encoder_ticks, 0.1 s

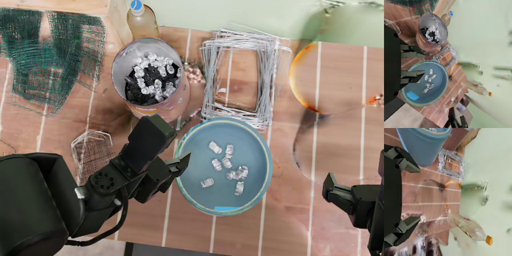R joints 36 -7 -2 -155 -3 78 4, 267 -236 184, 59 4 -81, 12 -99 3, 107. L joints 18 27 -7 -159 49 89 20, 260 100 243, 50 -39 -77, -59 -81 3, 37. Camera 165 23 984, 18 7 -98, 14 -99 -4
2456,1964,2021,282,2013,2940,2091,107,2250,2353,1971,236,2601,3064,2271,37

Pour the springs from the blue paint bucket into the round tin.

2456,1964,2021,282,2013,2940,2091,107,2076,2398,1878,380,3065,3065,2664,36
